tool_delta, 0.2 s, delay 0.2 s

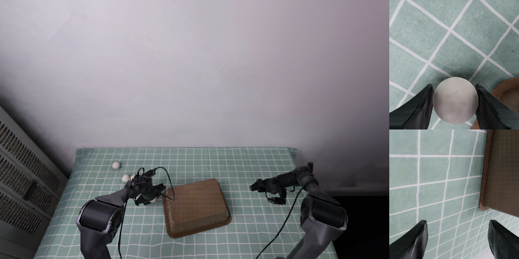R 313 851 416, -62 77 14, -78 -60 -17, 56. L -183 921 397, 3 99 15, 81 -11 58, 39. Camera 950, 2 73 68, 100 -2 0

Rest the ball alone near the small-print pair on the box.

R500500500500500500501 L481538412496502532497
